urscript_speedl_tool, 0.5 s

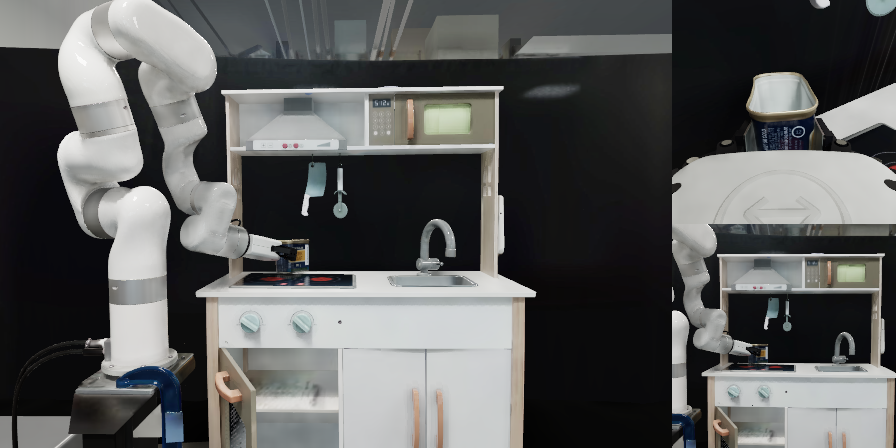R -135 125 1118, 56 25 79, 81 0 -58, 54. Camera 450, 0 4 100, 100 1 0

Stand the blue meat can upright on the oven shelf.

speedl(in_tool([0.000, 0.000, 0.000, 0.00, 0.00, 0.00]), a=5)
rq_move(60)
